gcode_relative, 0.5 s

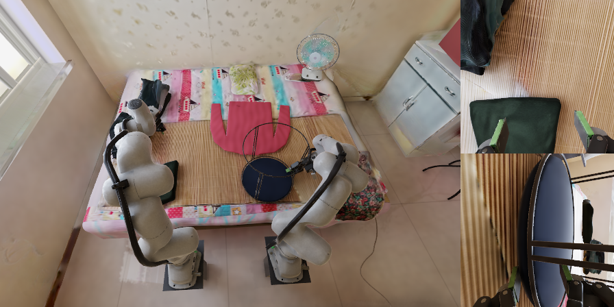R 480 -399 37, -21 85 -48, -11 46 88, 57. L 650 451 298, 25 7 -97, 26 -97 0, 87. Camera -178 7 1268, 56 -1 -83, -5 -100 -2

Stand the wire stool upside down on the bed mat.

T1 G91 G1 X12.7 Y-48.6 Z49.5 A-4.4 B-1.4 C0.2 S87.6
T2 G91 G1 X0.0 Y0.0 Z0.0 A0.0 B0.0 C0.0 S87.6
